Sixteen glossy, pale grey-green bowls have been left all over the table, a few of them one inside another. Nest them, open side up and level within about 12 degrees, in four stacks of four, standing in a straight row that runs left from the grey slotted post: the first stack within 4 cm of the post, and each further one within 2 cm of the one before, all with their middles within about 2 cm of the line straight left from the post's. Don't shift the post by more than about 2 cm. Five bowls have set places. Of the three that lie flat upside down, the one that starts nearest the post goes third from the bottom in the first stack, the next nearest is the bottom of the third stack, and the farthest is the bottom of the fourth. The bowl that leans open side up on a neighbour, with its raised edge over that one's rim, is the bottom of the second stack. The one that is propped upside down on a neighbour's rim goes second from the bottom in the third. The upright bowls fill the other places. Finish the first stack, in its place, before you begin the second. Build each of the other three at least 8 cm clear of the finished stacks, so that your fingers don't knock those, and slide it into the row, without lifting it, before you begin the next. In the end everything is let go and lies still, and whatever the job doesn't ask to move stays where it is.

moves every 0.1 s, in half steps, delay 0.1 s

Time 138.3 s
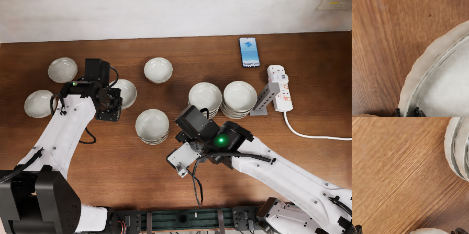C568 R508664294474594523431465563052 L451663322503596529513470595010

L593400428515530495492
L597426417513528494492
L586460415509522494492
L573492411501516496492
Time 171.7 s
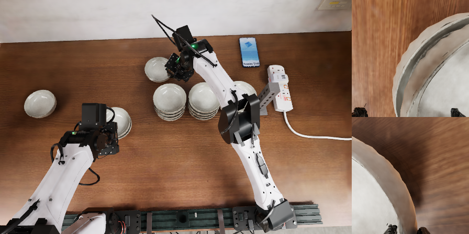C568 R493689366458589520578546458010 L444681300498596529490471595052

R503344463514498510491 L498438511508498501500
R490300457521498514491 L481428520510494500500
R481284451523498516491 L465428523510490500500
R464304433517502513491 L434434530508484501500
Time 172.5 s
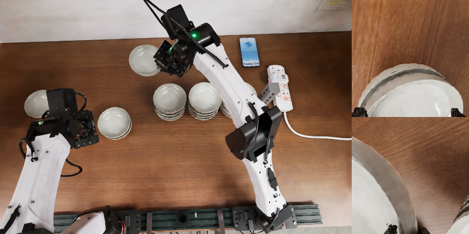C568 R482649348454585526576553462010 L423667306490595531471467590052

R392460418501518508491 L355494551502472498500
R400524410492524499491 L355502553504472497500
R414552406489528496491 L354504559506472499500
R438556393488532492491 L371508552506476499500
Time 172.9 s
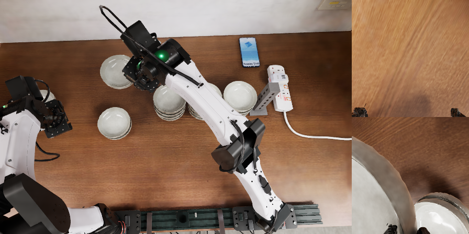C568 R462653332455586526574552457010 L398670314485595527453469583052

R455536388493534493491 L385510547506478499500
R475504397497532496491 L413506536506482499500
R488486409502532500491 L432502529506484501500
R502474433505528503491 L459496520506490501500
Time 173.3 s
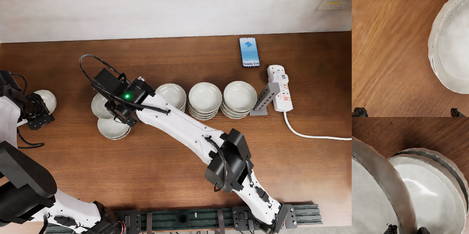C568 R453665311466591524573542446010 L383673319482595525444469577052

R509472452507524503491 L474492513504494501500
R512466477507518503491 L483490509
R511462496507514505491 L485492507
R513462504507508507491 L485494505
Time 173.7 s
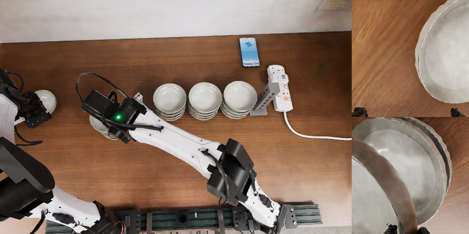C568 R452666305469591527569541440010 L381673320482595526443468576052

R513462504507506505491 L487494504
R511462502507504505491 L488494502
R509460503507504507491 L494496501
R509464503505502505491
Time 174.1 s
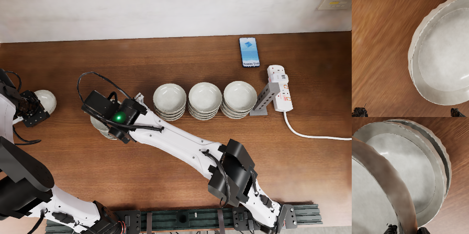C568 R453664305469591529568542440010 L379672321481594527443467575052

R504478501
R502494500
R500506500
R500508500
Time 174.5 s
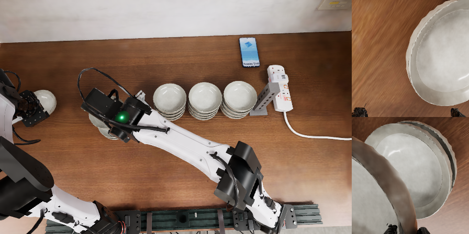C568 R454660305467589531566545440010 L379672321481594526443467575052

R500506500
R498524498 L496514503500500500495
R496540499502500498491 L491528508500500500495
R495556497501500496491 L486542511
R495558495503502493491 L486550511
R495558493503500493491 L486552511
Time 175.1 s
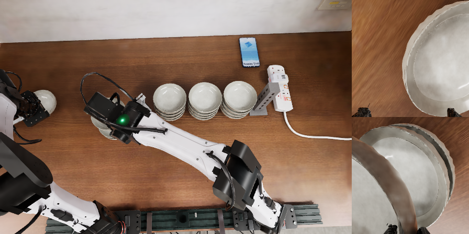C568 R453667305467589532566546441010 L377677323480594527442467575048

R495562495 L489554508
R499558496499500494491 L493552505
R502552498499500494491 L498550502
R501542496497500494491 L502542500
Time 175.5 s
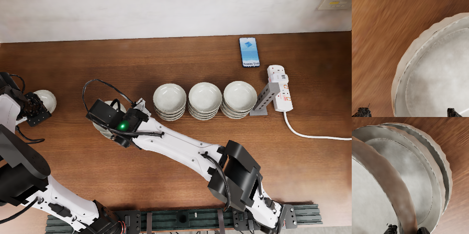C568 R453672305467588533566547441010 L374683325480594527442466574048

R501534496497500494491 L507538495
R500528498 L508530490497504496500
R500528498 L510524490497504496500
R500528498 L512522488497504496500
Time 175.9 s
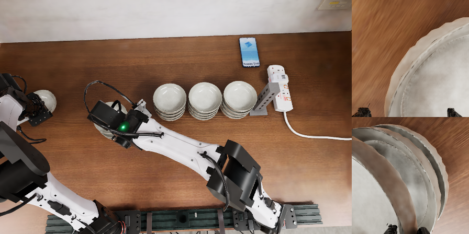C568 R453673305468589533566546441010 L373685326479594528442465574048

R500528498 L512522490497504496500
R500526498 L512522490495504497500
R500526498 L512520490495504497500
R500522498 L511516492
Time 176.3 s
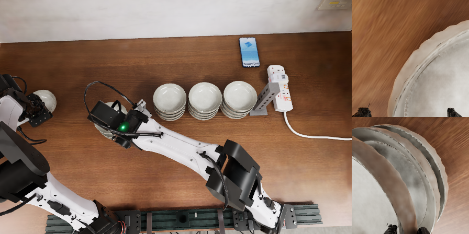C568 R453675305469589533567545441010 L374687325480594527442466574048

R500510498 L508510497
L504504499
hold
hold
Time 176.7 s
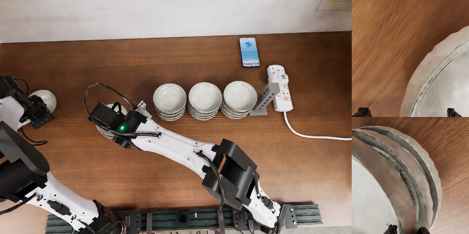C568 R453676305470590532567544441010 L375688325481595526442468575048

hold
hold
R498498500500500500540 L502500500500500500460
R498498500500500500540 L502500500500500500460
R498498500500500500528 L502500500500500500476
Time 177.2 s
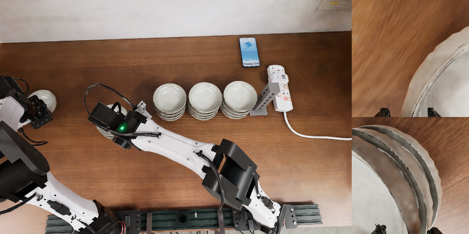C568 R453676305470590532567544441049 L375688325481595526443468575010

L500500500500500500491
R500494500 L502492500500500500492
R500492500 L504486499500500500492
R500482498 L517464495502502502492
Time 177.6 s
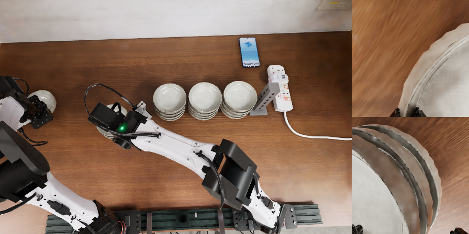C568 R453676305470590532567544441051 L375688325481595526443468575010

R502472498 L530442488502504502492
R504456497 L553408478505508503492
R506442497 L567376480509514506492
R522434498501504504500 L587352484516520509492
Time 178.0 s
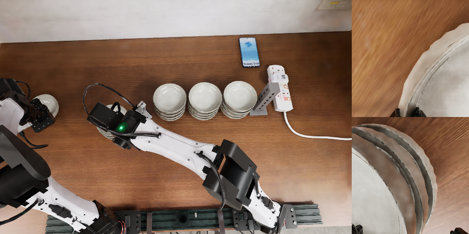C568 R454674304472591531568542440051 L382683318485596522443473578010

R540426499501506506500 L602348481518526511492
R575424499501510508500 L619364470516530507492
R608430499499514506500 L626380465513534506492
R639454503495520505500 L634400464509538504492
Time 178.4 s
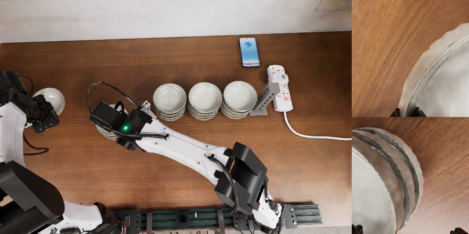C568 R463668301473591531567541438051 L400663313487595529456468584010

R654472511493522505500 L638414463509540504492
R645488506493520505500 L642438462507542503492
R626492501493516507500 L643458462506542501492
R593492495493510507500 L630478466504538501492
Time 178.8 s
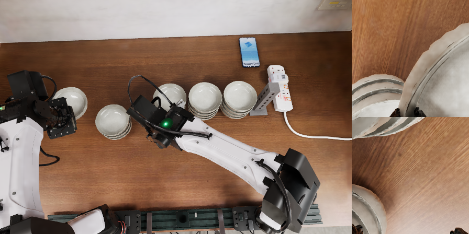C568 R487667303477592533558540429051 L424654306493595531477468592010

R570492493493506507500 L614490469504532499492
R537490493495500507500 L583496477504522499492
R519488492497498507500 L560498481504514501492
R507488493499496506500 L532492488504506501492
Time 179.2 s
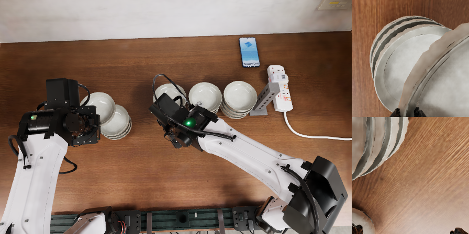C568 R495667303478592531555538426051 L441656302500595530494470595010

R507488495499496504500 L513486496506500501492
R507486495499496504500 L502480500509498503492
R505486495499496504500 L500480500509498503492
R505488495 L500480500509498503492
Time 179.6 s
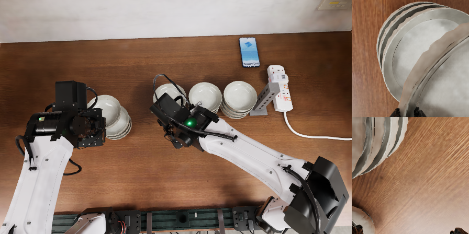C568 R495666303476592531555539426051 L442657301501596529495471595010

R506494497 L500478500509498503492
R506502497 L500482500507498503492
R504504497 L500488502
R502502498 L498494502
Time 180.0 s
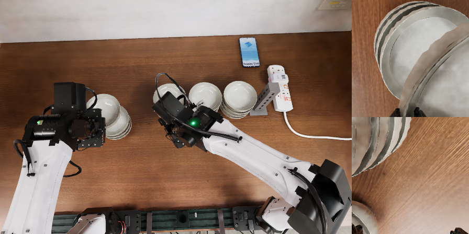C568 R495665303475592531555540427051 L442655301500595532494468595010

L498494502
L498494502
L500494502
L500494502
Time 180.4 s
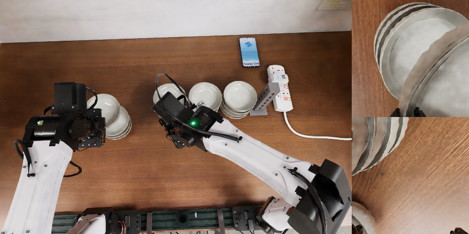C568 R496665302475592530555539426051 L442655301499595532494468594010

L500494502
L500496502
L500496502
L500496502
L500496502
L500496502
L500496502
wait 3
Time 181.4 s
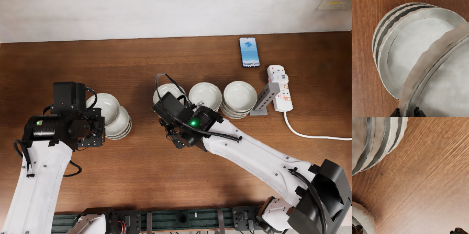C568 R496665302475592530555539426051 L442654301499594533494467594010

hold
L502518502
L504534501500502498492
L508556501
L510576490491504497492
L510578486489504498492
L508576488489502498492
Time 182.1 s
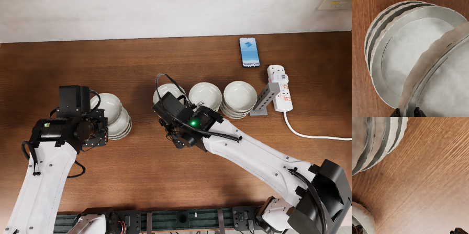C568 R496665302475592530555539426051 L443660303500593536495464593010

L508568486489502498492
L505560485489502498492
L503548485489502498492
L504540487491502497492
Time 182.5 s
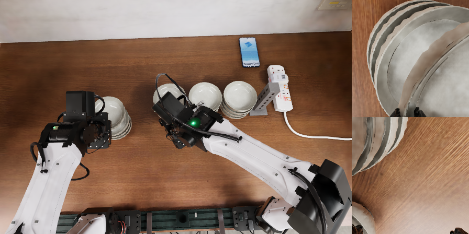C568 R496665302475592530555539426051 L444665303500594535496465593010

L504534487491502497492
L504534487489502498492
L504532487489502498492
L504532487491502497492
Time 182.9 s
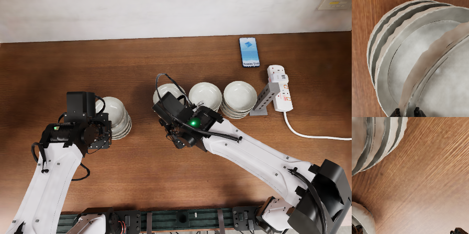C568 R496665302475592530555539426051 L444666303500594535496465594010

L502526489494502499492
L503516493
L502506498
hold
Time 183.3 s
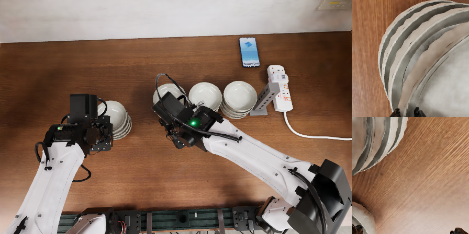C568 R496665302475592530555539426051 L444669302500595532496468595010

hold
hold
hold
L500500500500500500540
L500500500500500500540
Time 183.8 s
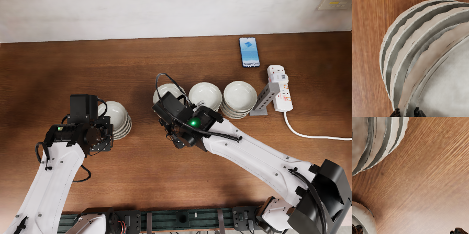C568 R496665303475592530555539426051 L444669302501595532496468595022

L500500500498498500530
L500500500498498500505
L500496500
L498492500
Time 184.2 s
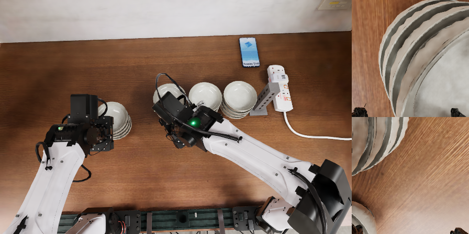C568 R496665303475592530555539426051 L444669302501595532496468595052

L498482498
L498472498
L496452501
L492434503506496497500
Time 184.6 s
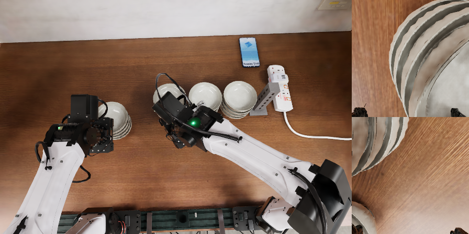C568 R496665303475592530555539426051 L444668299501596528496472596052

L475428494503492491500
L459426485502490487500
L429448480498484478500
L415468479495482470500
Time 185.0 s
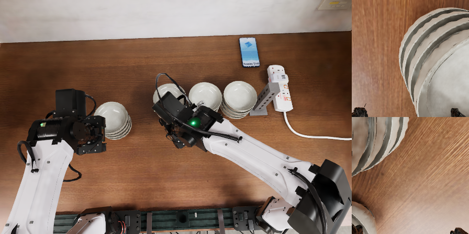C568 R496665303475592530555539426051 L438661295505597524488477597052

L413514489493480459500
L422552506493482450500
L452586529496484442500
L477600553501482441500
